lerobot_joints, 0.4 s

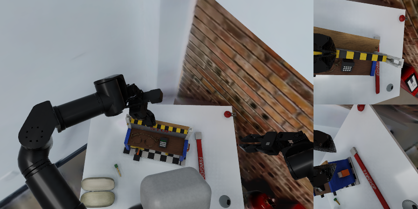R joints 52 -76 -55 -123 137 -45 -58, 352 -352 230, 21 55 -81, -84 52 14, 23. L joints -112 39 -113 -100 65 39 -51, 429 47 248, -19 -47 -86, -98 9 16, 0. Camera 75 47 1248, 41 -1 -91, 1 -100 2
{"right_j1.pos": 52.4, "right_j2.pos": -75.5, "right_j3.pos": -54.7, "right_j4.pos": -123.3, "right_j5.pos": 136.5, "right_j6.pos": -45.0, "right_j7.pos": -57.6, "right_grip.pos": 25, "left_j1.pos": -112.2, "left_j2.pos": 38.8, "left_j3.pos": -113.5, "left_j4.pos": -100.3, "left_j5.pos": 65.1, "left_j6.pos": 38.9, "left_j7.pos": -51.2, "left_grip.pos": 0}

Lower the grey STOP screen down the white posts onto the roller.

{"right_j1.pos": 52.4, "right_j2.pos": -75.5, "right_j3.pos": -54.7, "right_j4.pos": -123.3, "right_j5.pos": 136.5, "right_j6.pos": -45.0, "right_j7.pos": -57.6, "right_grip.pos": 26, "left_j1.pos": -106.4, "left_j2.pos": 38.3, "left_j3.pos": -113.8, "left_j4.pos": -98.8, "left_j5.pos": 62.0, "left_j6.pos": 36.6, "left_j7.pos": -48.8, "left_grip.pos": 0}
